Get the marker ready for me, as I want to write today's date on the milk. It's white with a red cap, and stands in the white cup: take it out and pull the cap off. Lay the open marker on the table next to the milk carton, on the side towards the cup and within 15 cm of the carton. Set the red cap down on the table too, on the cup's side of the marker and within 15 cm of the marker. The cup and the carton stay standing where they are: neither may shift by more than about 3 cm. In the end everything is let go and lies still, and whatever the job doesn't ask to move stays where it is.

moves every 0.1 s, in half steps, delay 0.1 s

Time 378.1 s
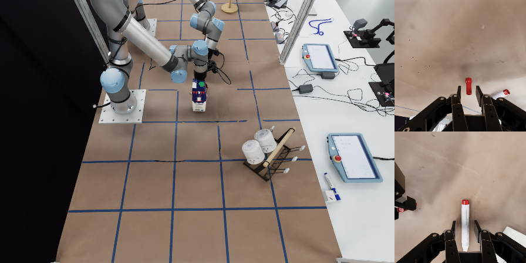C561 R503749466499600500542501409039 L499745494464582456578501437034

R504370500 L530388532
R502358500 L532376536
R502354500 L532372538
R502386500 L526398530
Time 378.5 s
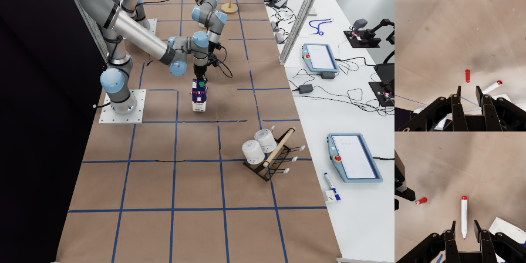C561 R503735466499600500542501409039 L502734498463582456578501437034

R500420500 L518428522
R500452500 L512456514
R500474500 L506474508
R502484500 L504484504
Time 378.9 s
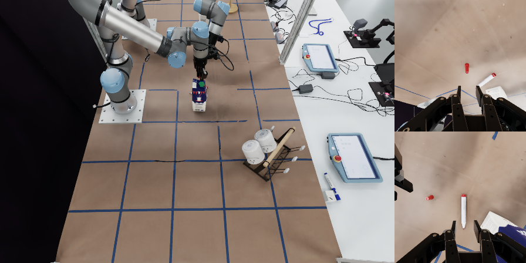C561 R503725466499600500542501409039 L504725500463582456578501437034

R502490500 L504490504
R502494500 L502492502
L502496502
hold
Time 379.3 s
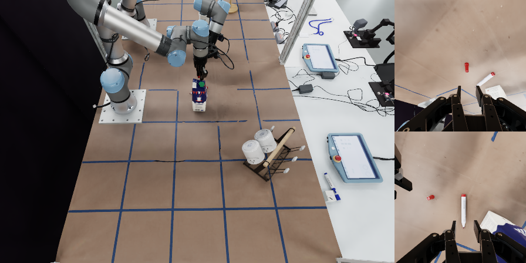C561 R503723466499600500542501409039 L505724501464582456578501437034

hold
hold
hold
hold
